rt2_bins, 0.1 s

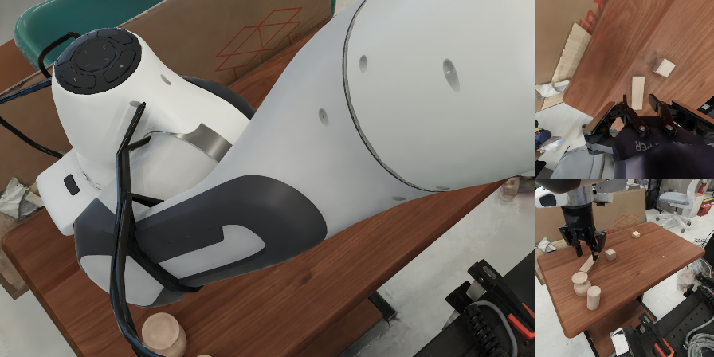R 603 186 44, -1 0 -100, -77 -63 1, 54. Camera 259 283 822, 38 -28 -88, -60 -80 0

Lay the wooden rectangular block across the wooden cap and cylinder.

0 128 128 128 128 128 128 96
